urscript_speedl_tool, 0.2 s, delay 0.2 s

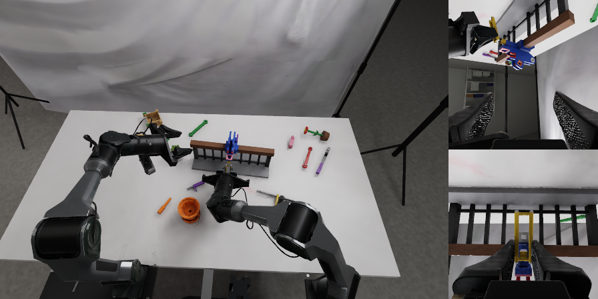R 12 805 465, 12 50 86, -99 1 13, 21. L -137 640 474, 73 51 44, -51 -1 86, 74. Camera 910, 0 82 57, 100 0 0

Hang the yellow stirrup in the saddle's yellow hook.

speedl(in_tool([0.001, 0.002, 0.001, 0.00, 0.00, 0.00]), a=5) # right
rq_move(235) # right
speedl(in_tool([0.000, 0.000, 0.000, 0.00, 0.00, 0.00]), a=5) # left
rq_move(66) # left
